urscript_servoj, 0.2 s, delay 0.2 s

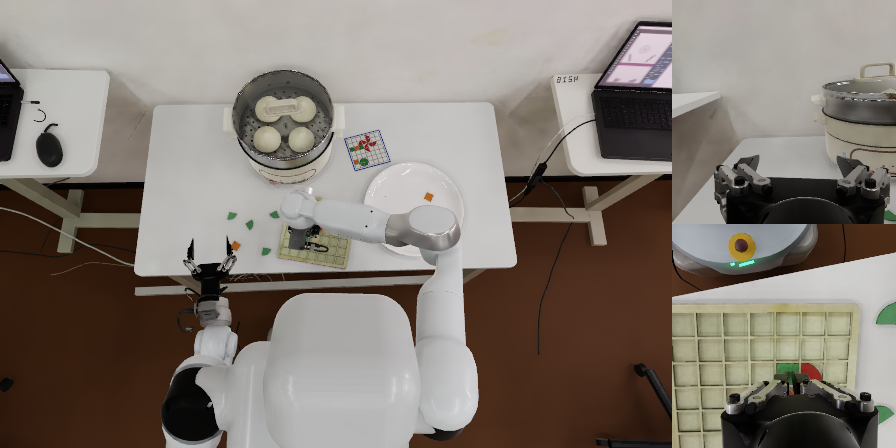R joints 7 83 -74 72 -24 6 -66, 442 70 16, 6 -1 -100, 16 99 0, 9. L joints 106 -77 -34 -120 -8 -4 -11, 380 319 194, 97 15 -18, 14 -99 -8, 90. Camera 49 -21 1396, 30 0 -95, 2 -100 1
servoj([0.1146, 1.4435, -1.2876, 1.2490, -0.4216, 0.1097, -1.1561]) # right
rq_move(231) # right
servoj([1.8478, -1.3452, -0.5851, -2.1024, -0.1425, -0.0766, -0.1951]) # left
rq_move(0) # left

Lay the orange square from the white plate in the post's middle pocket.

servoj([0.1819, 1.2923, -1.2574, 1.3671, -0.3853, 0.1352, -1.1894]) # right
rq_move(149) # right
